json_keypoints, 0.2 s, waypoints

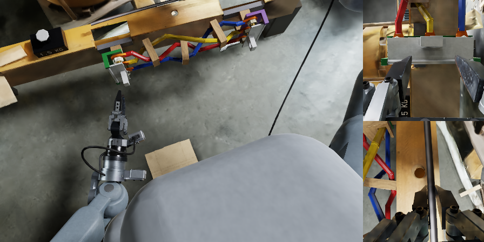R 564 -161 376, 4 50 -87, 100 -8 0, 10. L 385 104 281, 91 -41 1, 1 0 -100, 51. Camera 101 23 1206, 16 -6 -98, -35 -94 0
{"right": {"points": [558.7, -220.7, 479.6, 549.1, -160.0, 375.5, 578.7, -162.3, 375.6]}, "left": {"points": [275.1, 153.5, 280.6, 384.9, 104.5, 245.7, 384.4, 104.5, 317.0]}}

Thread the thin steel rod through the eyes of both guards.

{"right": {"points": [559.3, -220.8, 481.4, 554.8, -160.1, 377.5, 574.7, -161.7, 377.6]}, "left": {"points": [275.2, 153.6, 280.6, 384.9, 104.5, 246.1, 384.4, 104.5, 316.6]}}
